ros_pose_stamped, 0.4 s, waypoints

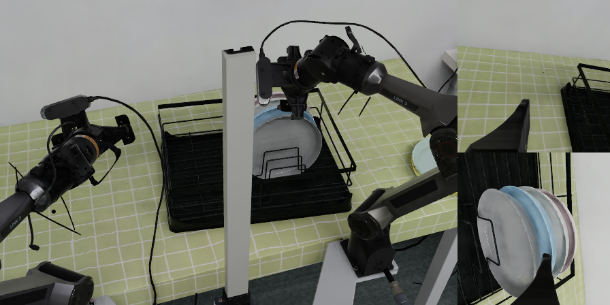R 265 -194 256, 64 7 -76, 76 -17 62, 60. L 264 184 237, 86 -25 -45, -14 -96 26, 100. Camera -600 168 957, 70 -20 -68, -27 -96 0
right_pose: {position: {x: 0.2651, y: -0.1941, z: 0.2564}, orientation: {x: 0.712, y: 0.612, z: 0.285, w: 0.194}}
right_gripper: {position: 0.0596}
left_pose: {position: {x: 0.2641, y: 0.1842, z: 0.2374}, orientation: {x: 0.852, y: 0.004, z: 0.502, w: 0.149}}
left_gripper: {position: 0.0998}

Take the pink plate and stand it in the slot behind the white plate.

right_pose: {position: {x: 0.2634, y: -0.1910, z: 0.2584}, orientation: {x: 0.712, y: 0.608, z: 0.302, w: 0.180}}
right_gripper: {position: 0.0598}
left_pose: {position: {x: 0.2641, y: 0.1843, z: 0.2373}, orientation: {x: 0.852, y: 0.004, z: 0.502, w: 0.149}}
left_gripper: {position: 0.1004}
